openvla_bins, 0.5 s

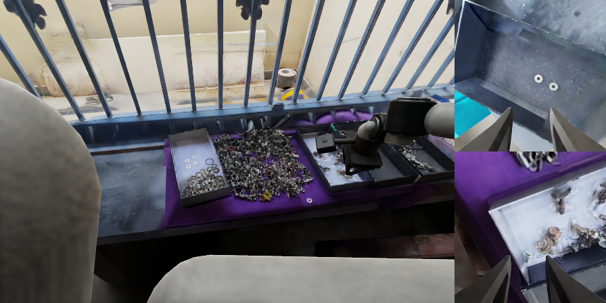R 331 43 611, 5 60 80, 14 -80 59, 32. L -478 46 531, -14 42 90, 82 56 -14, 34. Base. Camera 549, 1 -69 -72

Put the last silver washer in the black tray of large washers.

76 148 110 114 109 116 92 128 128 128 128 128 128 99 128 128 128
